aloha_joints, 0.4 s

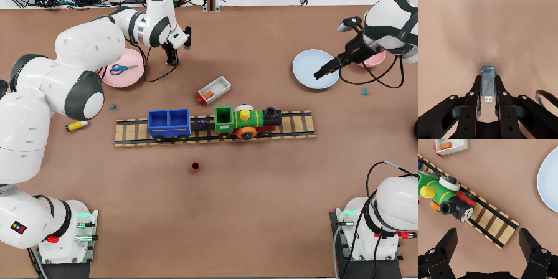R joints -11 -13 19 -140 39 124 -47, 444 -362 242, -1 45 -89, 52 -76 -39, 83. L joints -31 54 4 -73 -4 128 65, 668 175 23, 1 -1 -100, -100 2 -1, 20. Camera -94 16 1035, 36 1 -93, -1 -100 -1
[-0.541, 0.951, 0.063, -1.271, -0.073, 2.231, 1.128, 0.23, -0.197, -0.233, 0.328, -2.441, 0.677, 2.157, -0.822, 0.95]

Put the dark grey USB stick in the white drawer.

[-0.695, 0.890, 0.079, -1.256, -0.076, 2.126, 0.694, 0.00, -0.197, -0.233, 0.328, -2.441, 0.677, 2.157, -0.822, 0.95]
